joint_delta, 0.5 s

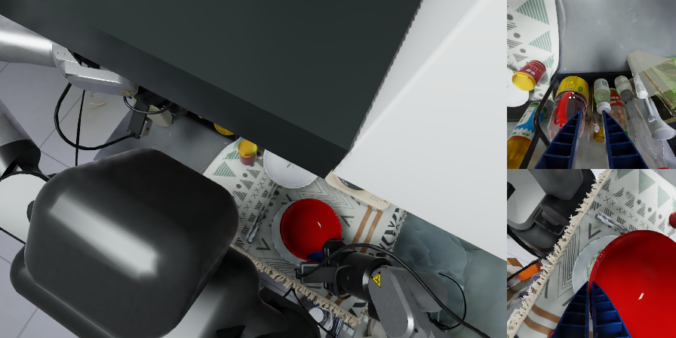R joints 49 -95 -28 -137 74 -51 -12, 171 -258 150, -5 46 -89, 84 49 21, 3. L joints -103 92 -89 -132 -88 -70 26, 332 238 243, 22 1 -98, 0 100 1, 26. Camera 89 -132 963, 26 15 -96, 50 -87 0

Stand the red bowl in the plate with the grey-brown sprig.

R502531451493487447507497 L500500500500500500500499
